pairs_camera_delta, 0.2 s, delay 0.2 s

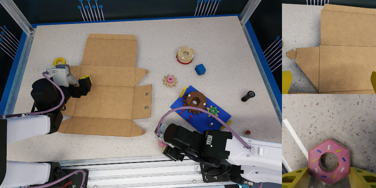R 106 189 662, -35 21 91, 48 -79 37, 45. L -269 -69 714, 19 -67 72, 98 6 -19, 93. Camera 696, -1 -42 -91

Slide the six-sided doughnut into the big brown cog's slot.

R: position x=+6 y=-19 z=-24 rotation rx=-0.8 ry=+3.1 rz=+5.5 grip=-5 | L: position x=+0 y=+0 z=+0 rotation rx=+0.0 ry=+0.0 rz=+0.0
